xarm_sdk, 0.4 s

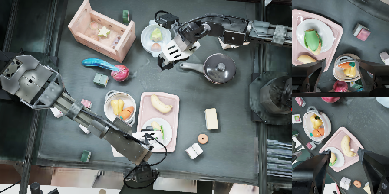R 40 -34 173, -25 43 -87, 57 -66 -49, 46. L -183 45 108, 23 10 -97, -33 95 2, 61. Camera -229 14 939, 21 1 -98, 8 -100 1
right.set_servo_cartesian([39.8, -33.7, 172.6, -150.6, -4.7, 38.2])
right.set_gripper_position(620)
left.set_servo_cartesian([-182.6, 45.0, 108.2, 178.7, 14.6, -161.3])
left.set_gripper_position(832)

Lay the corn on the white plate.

right.set_servo_cartesian([39.8, -33.5, 172.8, -150.6, -4.6, 38.2])
right.set_gripper_position(628)
left.set_servo_cartesian([-187.4, 48.0, 111.3, 179.2, 14.2, -161.3])
left.set_gripper_position(850)
